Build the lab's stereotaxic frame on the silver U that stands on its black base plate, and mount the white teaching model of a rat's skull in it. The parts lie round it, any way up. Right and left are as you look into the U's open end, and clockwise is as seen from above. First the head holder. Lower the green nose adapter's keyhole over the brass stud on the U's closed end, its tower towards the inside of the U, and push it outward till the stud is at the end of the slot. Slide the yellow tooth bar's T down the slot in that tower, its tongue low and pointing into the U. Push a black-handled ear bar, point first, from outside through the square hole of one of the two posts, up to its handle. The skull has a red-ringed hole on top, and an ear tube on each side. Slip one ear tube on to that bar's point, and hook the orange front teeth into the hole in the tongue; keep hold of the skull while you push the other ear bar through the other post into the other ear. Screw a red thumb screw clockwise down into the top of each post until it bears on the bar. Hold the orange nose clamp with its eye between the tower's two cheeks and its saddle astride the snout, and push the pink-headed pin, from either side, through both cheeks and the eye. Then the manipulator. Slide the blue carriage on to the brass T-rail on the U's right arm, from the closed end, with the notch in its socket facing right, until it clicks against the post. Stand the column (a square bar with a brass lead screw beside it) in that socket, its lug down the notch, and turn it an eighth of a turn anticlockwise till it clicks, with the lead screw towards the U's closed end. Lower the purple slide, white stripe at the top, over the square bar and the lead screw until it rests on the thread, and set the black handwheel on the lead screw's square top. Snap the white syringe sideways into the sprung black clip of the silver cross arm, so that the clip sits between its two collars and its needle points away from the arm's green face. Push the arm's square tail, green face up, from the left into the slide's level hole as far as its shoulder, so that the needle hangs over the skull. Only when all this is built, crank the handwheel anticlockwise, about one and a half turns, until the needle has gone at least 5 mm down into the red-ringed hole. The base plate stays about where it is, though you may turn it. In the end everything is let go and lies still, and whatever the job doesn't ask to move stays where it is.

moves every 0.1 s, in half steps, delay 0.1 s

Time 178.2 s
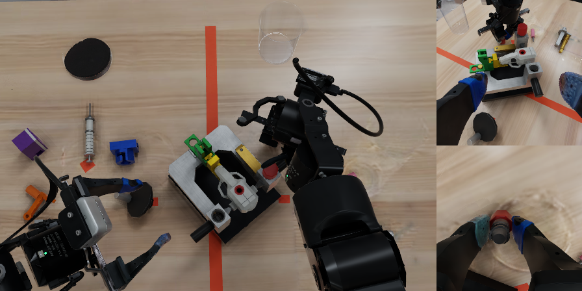C573 R532706318510596525592501460020e534629258 L482659279583530548549503413069e413619213

hold
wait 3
R512474511506498494490 L501490488505508488500
R523446521512496491490 L501480476509516476500
R523452525514498493490 L497492480505512486500
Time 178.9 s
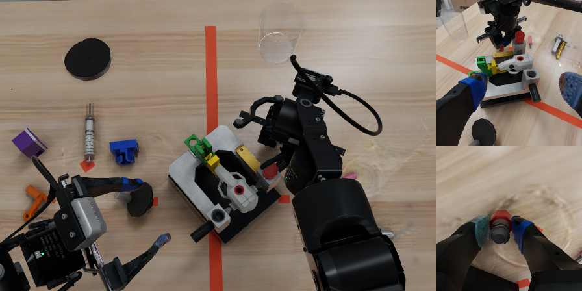C573 R532704318510596525592501461020e534630257 L482656278586522546546503411069e413618213

R538460538521496485490 L497494478503512484470
R548466542525492479490 L499482470507518476470
R543478530517496483490 L497494480503512486481e495492514
R541472534519494483490 L499492480503512484500e495492520
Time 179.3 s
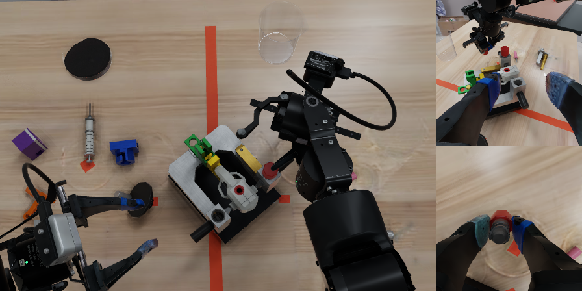C573 R539697325518591538593497464020e538633253 L482653273593509537537501407041e413618213

R542462542525490479490 L499480474509518476500
R539468534519494485490 L497490484507512486500
R535468530519494485490 L499490484505512486500
R538456540525490479490 L503478474507518474500
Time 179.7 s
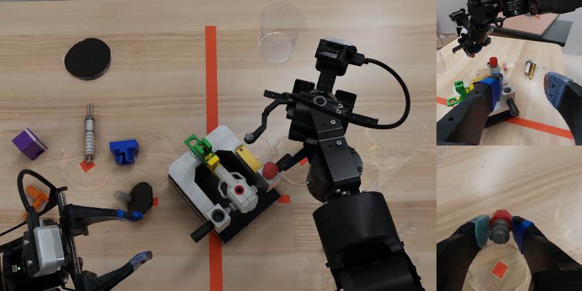C573 R545691331525583550594491467020e540634253 L481650269596496528528502404039e413618216

R533464529519494483490 L501488482505510482500e501500520
R531462527519492485490 L501490482505510484500e501498524
R534450536525488479490 L499480474509518476500
R542436540529488475490 L499490486505512484500
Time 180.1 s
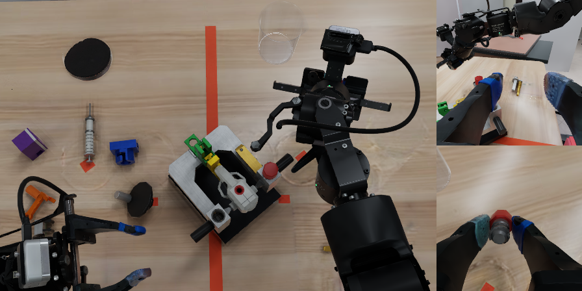C573 R550683337530571563595485472020e543634251 L481646264596479517518503402039e413619219

R534434538529486475490 L502500496
R524434535529484475490 Le495492512
R523434531529486477490 Le495490516
R519432527529484477490
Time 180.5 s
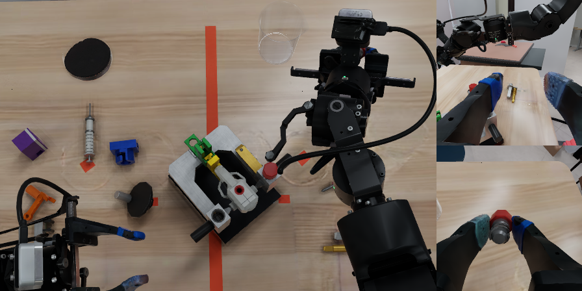C573 R555670345534552579594475476020e548635250 L481646262596475513515503401039e414620221

R515430525529484475490
R509430522529482477490
R503432518527482477490
R501432512527482477490
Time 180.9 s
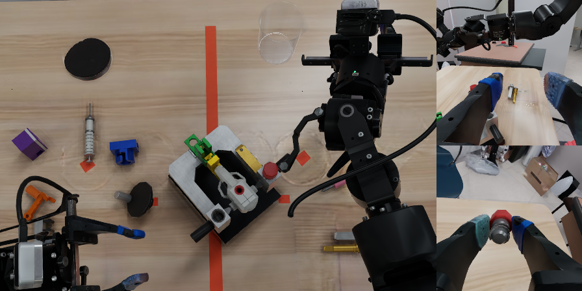C573 R557657349530530591592465481020e552635248 L481645262596475513515504401039e414619222

R496434510527480477490e515502489
R490436508527480477490e513504489 Le498492510
R488438503527482481490 Le498492510
R484436497527480479490
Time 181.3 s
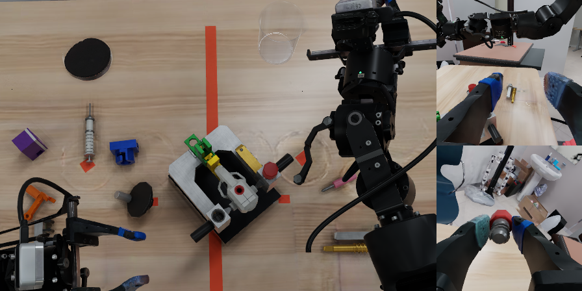C573 R554644351519508598588454487020e555635246 L482646262596475513514503401039e414619223

R482440493525478477490
R472446489525478479490
R471446487525478479490
R465452482523476479490
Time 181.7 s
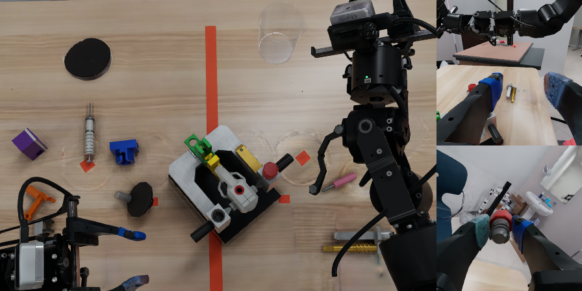C573 R549632350505489599583445490020e559635244 L482646262596475513514503401039e414619223

R467454478523476479490
R461460472523474479490
R459464470523474479490
R457468466523474479490
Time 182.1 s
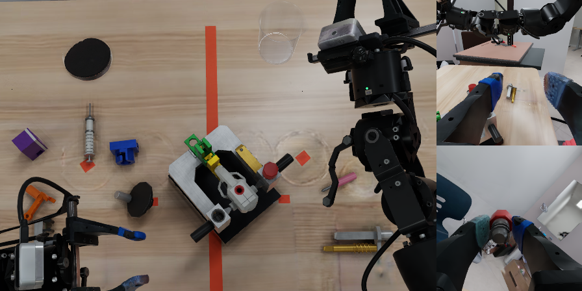C573 R541623345485473595576435494020e563634242 L481646262596475513514503401039e414618223

R456472462521474479490
R454478458519472481490
R452482454519472481490
R454488452519472481490
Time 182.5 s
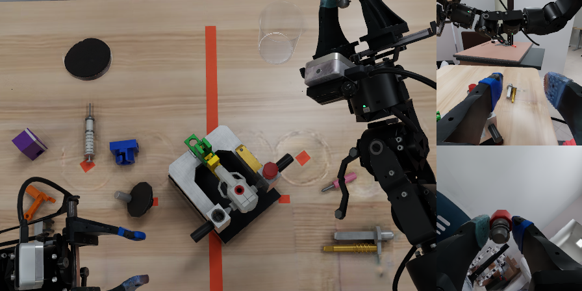C573 R531618337464463585568427497020e566633240 L481645262596475513514503401039e413618223

R452490450519470481490
R452496446519470481490
R452498444519472481490
R455504440517472481490
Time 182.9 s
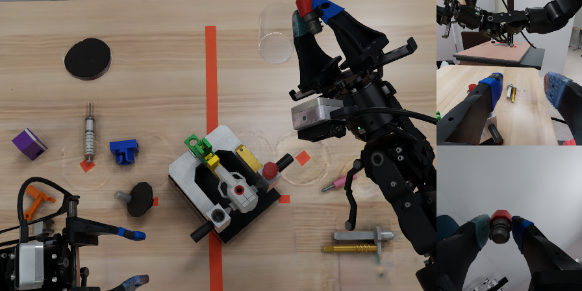C573 R520616326442459570558419500020e569632239 L481645262596475513514503401039e413618223

R457506438517470483490
R476506463509482488490
R476510463509482488490
R468512449513474485490
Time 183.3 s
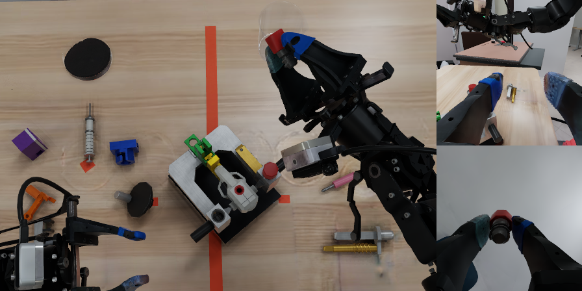C573 R512617316427459555550413502020e571631237 L481645262596475513514503401039e413618223

R476510461509480488490
R478512461509482488490e500502494
R470516447511476486490e502502494
R478514459506480490490
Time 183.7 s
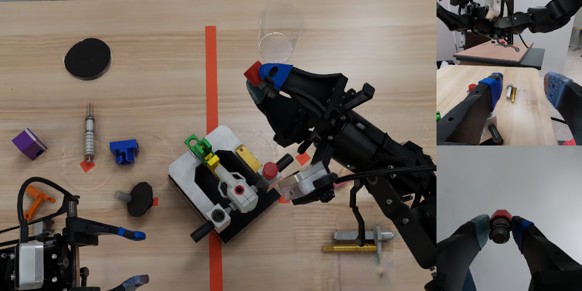C573 R506620306416463540541409503020e571631237 L481645262596475513514503401039e413618223

R476512459508480490490
R470522445511474486490
R480516457509480488490
R484516459507480488490
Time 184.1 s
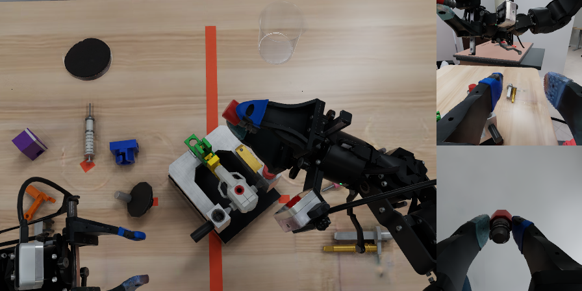C573 R500624297409468525534406504020e571631236 L481645262596475513514503401039e413618223

R478522447509474486490
R482518457507478488490
R484520457507478488490
R480526447509474486490
